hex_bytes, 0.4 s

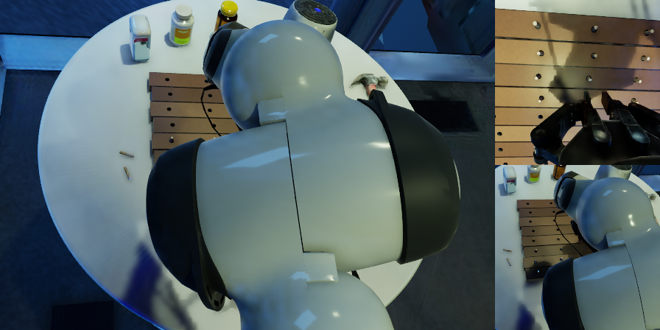R 193 791 523, -3 100 -5, -99 -4 -16, 26. Camera 850, 19 85 49, 98 -21 0

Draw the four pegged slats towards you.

8087FD81180F8087F9B23
